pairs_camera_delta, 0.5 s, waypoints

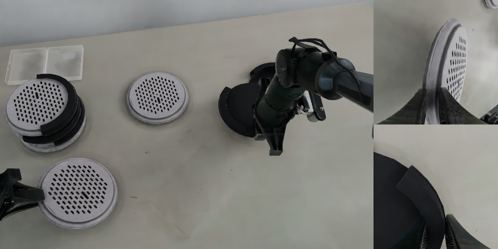R 156 15 743, -10 48 87, 3 88 -48, 19. L -279 134 640, 64 11 76, 66 -60 -47, 14. Camera 709, 0 -51 -86

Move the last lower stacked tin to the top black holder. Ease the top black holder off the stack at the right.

R: position x=-4 y=+8 z=-4 rotation rx=-0.5 ry=-12.7 rz=-21.2 grip=-19 | L: position x=+24 y=-6 z=+6 rotation rx=-0.2 ry=+2.7 rz=+3.4 grip=-14
